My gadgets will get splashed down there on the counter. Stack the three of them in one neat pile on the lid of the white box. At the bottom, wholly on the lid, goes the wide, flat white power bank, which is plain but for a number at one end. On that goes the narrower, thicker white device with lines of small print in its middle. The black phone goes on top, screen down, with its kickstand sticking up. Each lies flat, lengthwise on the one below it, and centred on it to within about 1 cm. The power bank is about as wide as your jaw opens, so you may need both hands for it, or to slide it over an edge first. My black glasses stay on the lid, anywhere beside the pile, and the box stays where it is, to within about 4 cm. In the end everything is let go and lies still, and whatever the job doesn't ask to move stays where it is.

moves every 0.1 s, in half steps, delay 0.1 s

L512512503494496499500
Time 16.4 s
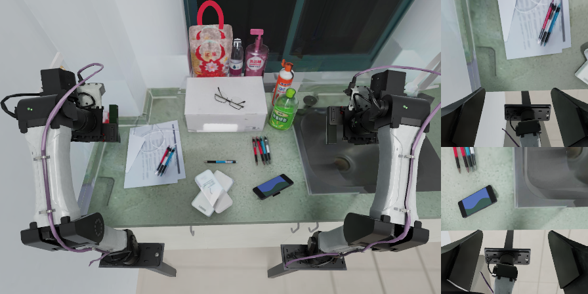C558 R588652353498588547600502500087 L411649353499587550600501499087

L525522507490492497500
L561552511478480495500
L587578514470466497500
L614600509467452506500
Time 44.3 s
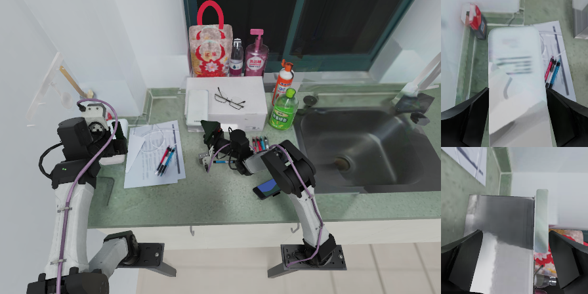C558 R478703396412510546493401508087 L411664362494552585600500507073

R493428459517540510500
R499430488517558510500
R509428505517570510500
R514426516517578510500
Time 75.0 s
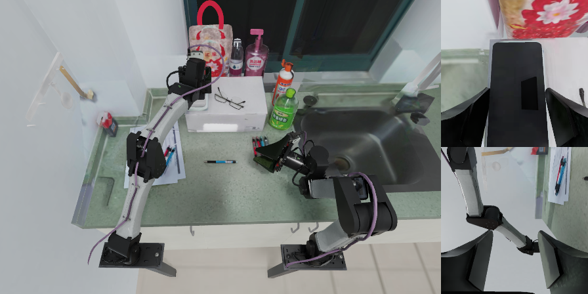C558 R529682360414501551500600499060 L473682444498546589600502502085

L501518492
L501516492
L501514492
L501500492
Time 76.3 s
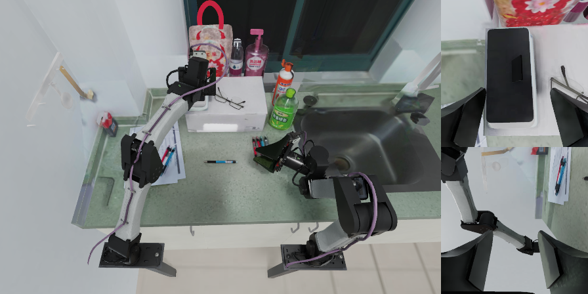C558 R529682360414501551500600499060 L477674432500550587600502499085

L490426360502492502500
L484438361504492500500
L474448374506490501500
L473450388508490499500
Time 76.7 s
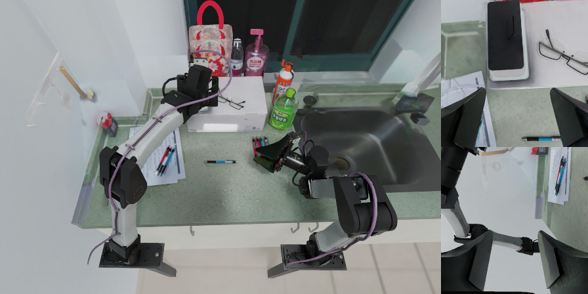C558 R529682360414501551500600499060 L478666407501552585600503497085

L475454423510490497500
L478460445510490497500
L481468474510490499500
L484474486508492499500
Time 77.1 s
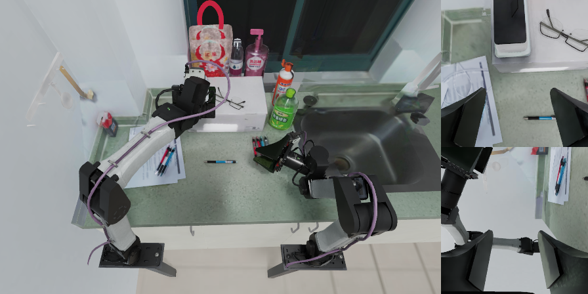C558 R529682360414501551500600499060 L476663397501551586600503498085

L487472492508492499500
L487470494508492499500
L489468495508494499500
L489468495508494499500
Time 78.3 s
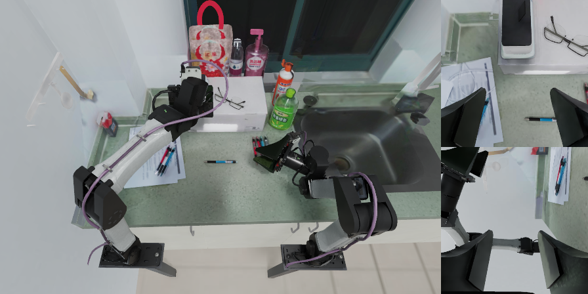C558 R529682360414501551500600499060 L474659396497548588600502502085

L502504500
L502504500
L502504500
L502504502
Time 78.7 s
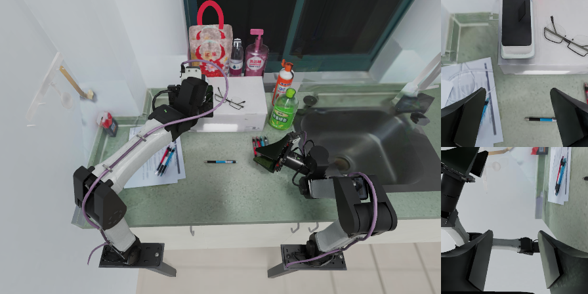C558 R529682360414501551500600499060 L474659396497548588600502502085

L502504500
L502504500
L502504500
L502504500
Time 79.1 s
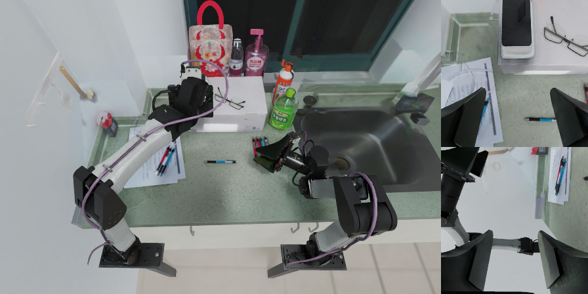C558 R529682360414501551500600499060 L474659396497548588600502502085

hold
L502504500
L502504500
L502504500
done
